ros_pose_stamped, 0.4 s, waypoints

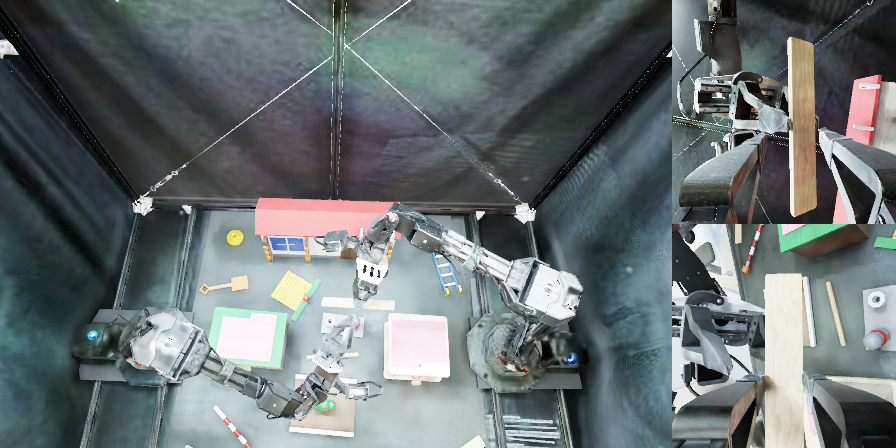R 58 -58 291, -56 29 -78, 77 -18 -62, 25. L 19 -43 283, 78 -54 31, 24 -19 -95, 40. Camera -216 4 1238, 43 -1 -90, 2 -100 2
right_pose: {position: {x: 0.0576, y: -0.0585, z: 0.2913}, orientation: {x: -0.754, y: -0.566, z: 0.143, w: 0.303}}
right_gripper: {position: 0.0250}
left_pose: {position: {x: 0.0187, y: -0.0427, z: 0.2832}, orientation: {x: -0.279, y: 0.517, z: -0.720, w: 0.370}}
left_gripper: {position: 0.0403}

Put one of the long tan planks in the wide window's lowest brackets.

right_pose: {position: {x: 0.0622, y: -0.0566, z: 0.2946}, orientation: {x: -0.753, y: -0.565, z: 0.136, w: 0.308}}
right_gripper: {position: 0.0140}
left_pose: {position: {x: 0.0065, y: -0.0396, z: 0.2757}, orientation: {x: -0.291, y: 0.679, z: -0.656, w: 0.154}}
left_gripper: {position: 0.0406}
